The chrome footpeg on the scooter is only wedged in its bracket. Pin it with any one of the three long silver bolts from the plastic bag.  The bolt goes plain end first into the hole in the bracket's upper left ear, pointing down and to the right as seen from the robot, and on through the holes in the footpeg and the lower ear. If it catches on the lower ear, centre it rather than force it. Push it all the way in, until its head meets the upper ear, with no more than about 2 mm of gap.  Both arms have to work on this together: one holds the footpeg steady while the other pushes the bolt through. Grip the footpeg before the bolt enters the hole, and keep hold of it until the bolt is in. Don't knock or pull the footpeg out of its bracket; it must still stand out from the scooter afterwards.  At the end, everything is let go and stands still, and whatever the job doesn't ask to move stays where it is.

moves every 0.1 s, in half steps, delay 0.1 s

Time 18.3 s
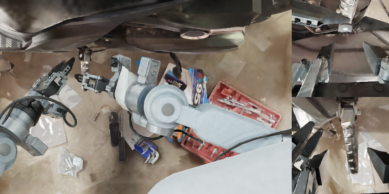C575 R459736333431560542569572511059e596705273 L450727341544533584431572508044e401671194

R539476479e536490497 L475492462
R545466471 L477492461
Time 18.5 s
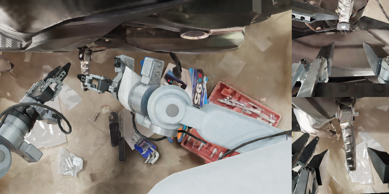C575 R462735332432560542569571511059e598704272 L448726337544533584431572508045e399666191

R546460467 L481494470
R549458470 L488496476
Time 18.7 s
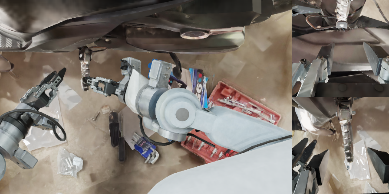C575 R466731329432560541569571511059e603702271 L445725334544533584431572508045e398662189

R540468475 L493496488
R530476481 L497498497
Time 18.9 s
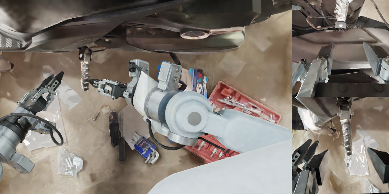C575 R470727326432560542569571511059e607701270 L444725332544533584431572508045e397660188

R517490490
R509500498 L499496502
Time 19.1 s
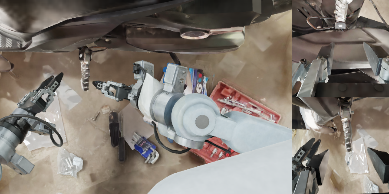C575 R473724324431560541569572511059e609700269 L444725331544533584431572508045e397659188

R504506501 L499496502
R504506501 L499496502
